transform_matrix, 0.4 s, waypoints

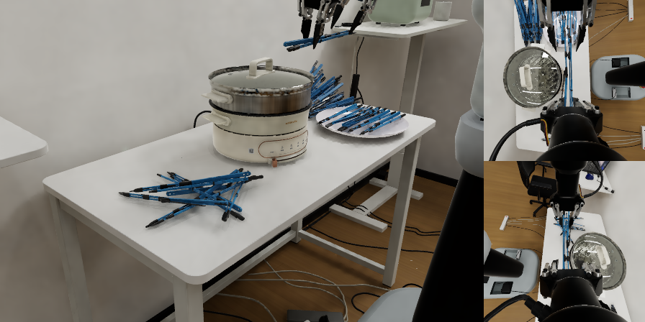R 421 -48 358, 16 50 -85, 98 -2 17, 52. L 423 87 335, 17 -10 -98, -99 1 -17, 23. Camera -132 948 483, 61 -69 -40, -75 -66 0
right matrix: -0.071 0.985 0.158 0.421 0.869 -0.017 0.495 -0.048 0.491 0.172 -0.854 0.358; gripper: 0.052
left matrix: -0.027 -0.985 0.168 0.423 -0.995 0.011 -0.097 0.087 0.094 -0.169 -0.981 0.335; gripper: 0.023

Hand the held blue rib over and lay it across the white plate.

right matrix: -0.076 0.985 0.155 0.419 0.869 -0.011 0.495 -0.029 0.489 0.172 -0.855 0.359
left matrix: -0.019 -0.985 0.173 0.423 -0.996 0.004 -0.084 0.077 0.082 -0.174 -0.981 0.349; gripper: 0.000
